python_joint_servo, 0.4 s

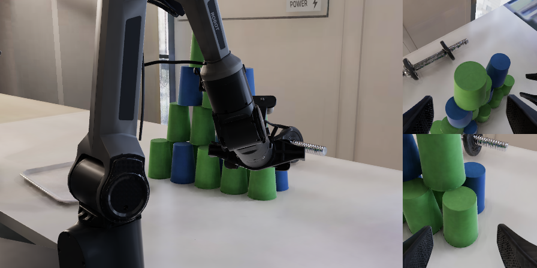R joints -9 103 -28 -47 -48 17, 380 -245 91, 79 39 -46, 46 -89 3, 63. L joints -39 102 -117 0 60 -4, 391 -19 371, 60 -43 -67, -58 -81 0, 69. Camera -298 -728 321, 71 67 -21, 68 -73 0
right.servo_j([-0.159, 1.791, -0.486, -0.815, -0.845, 0.294])
right.gripper.move(0.063)
left.servo_j([-0.685, 1.782, -2.044, -0.005, 1.044, -0.063])
left.gripper.move(0.069)

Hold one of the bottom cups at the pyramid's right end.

right.servo_j([-0.170, 1.855, -0.508, -0.852, -0.919, 0.298])
right.gripper.move(0.062)
left.servo_j([-0.694, 1.790, -2.068, 0.007, 1.055, -0.081])
left.gripper.move(0.068)
